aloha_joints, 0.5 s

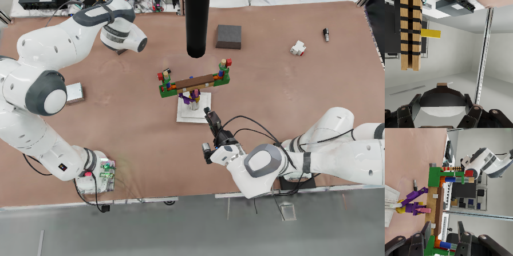R joints 53 -33 48 -151 -69 125 31, 115 -64 386, 90 36 -25, 21 14 97, 44. L joints -44 12 14 -118 101 102 42, 673 430 433, 72 69 6, -69 72 -11, 68. Camera -177 11 1164, 29 -1 -96, -6 -100 0
[-0.764, 0.210, 0.253, -2.053, 1.764, 1.787, 0.733, 0.81, 0.922, -0.581, 0.830, -2.634, -1.199, 2.182, 0.542, 0.52]

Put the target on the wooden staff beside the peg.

[-0.753, 0.554, 0.343, -1.840, 2.118, 1.609, 0.598, 0.33, 0.922, -0.581, 0.830, -2.634, -1.199, 2.182, 0.542, 0.53]
